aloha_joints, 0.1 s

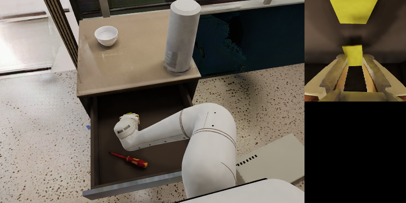R joints 24 24 32 111 -80 49 -66, 658 53 -184, 71 -4 -70, 6 100 0, 28. Camera 152 48 669, 56 -13 -82, -23 -97 0
[0.422, 0.423, 0.552, 1.933, -1.400, 0.862, -1.149, 0.16]

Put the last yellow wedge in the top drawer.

[0.420, 0.436, 0.552, 1.933, -1.410, 0.853, -1.146, 0.00]
